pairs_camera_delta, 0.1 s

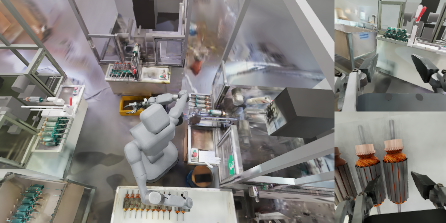R 153 887 1567, -1 50 87, 100 2 0, 62. L -434 -12 1686, -93 31 -18, -36 -86 36, 65. Camera 1852, 0 -50 -86

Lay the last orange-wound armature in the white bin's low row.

R: position x=+7 y=-5 z=-20 rotation rx=-0.2 ry=+0.7 rz=-0.2 grip=+1 | L: position x=+0 y=+0 z=+0 grip=+1
